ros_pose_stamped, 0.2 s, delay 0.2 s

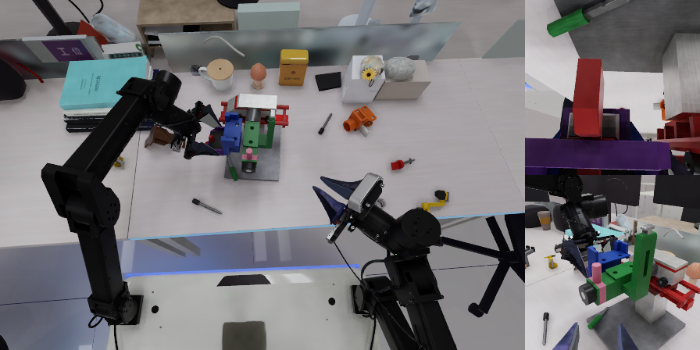R 227 -166 267, 67 74 -5, 74 -67 -4, 26. L 410 69 145, -11 -71 -69, 99 -13 -3, 76. Camera 32 -29 793, 39 -3 -92, -4 -100 1
right_pose: {position: {x: 0.2272, y: -0.1660, z: 0.2672}, orientation: {x: -0.668, y: -0.282, z: -0.624, w: 0.291}}
right_gripper: {position: 0.0261}
left_pose: {position: {x: 0.4101, y: 0.0688, z: 0.1454}, orientation: {x: 0.687, y: 0.611, z: -0.302, w: 0.251}}
left_gripper: {position: 0.0760}

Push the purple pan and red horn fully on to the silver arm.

right_pose: {position: {x: 0.2224, y: -0.1732, z: 0.2554}, orientation: {x: -0.659, y: -0.267, z: -0.644, w: 0.284}}
right_gripper: {position: 0.0267}
left_pose: {position: {x: 0.4096, y: 0.0717, z: 0.1442}, orientation: {x: 0.691, y: 0.619, z: -0.284, w: 0.243}}
left_gripper: {position: 0.0342}
